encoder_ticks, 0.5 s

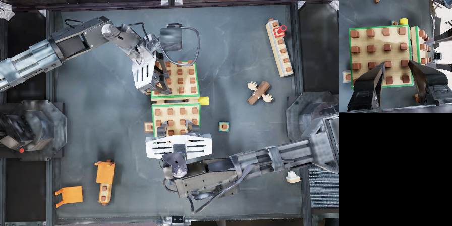R joints 12 23 -22 -28 93 -77, 6 1 203, 49 1 -87, 1 -100 -1, 46. L joints 32 6 7 -45 63 36, 110 23 211, -40 -56 -73, -87 -1 49, 45. Camera -8 15 856, 7 1 -100, -3 -100 -1
2183,2313,1800,1724,3109,1168,46,2409,2117,2131,1540,2768,2463,45

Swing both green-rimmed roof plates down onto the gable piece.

2182,2313,1802,1726,3109,1167,58,2411,2119,2132,1534,2769,2466,57
